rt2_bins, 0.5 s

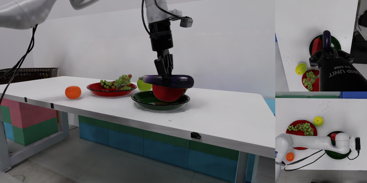R 571 -179 99, 18 -7 -98, -88 -47 -12, 35. Camera 99 -639 203, 57 79 -22, 81 -59 0

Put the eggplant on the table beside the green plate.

0 106 40 105 126 128 150 255
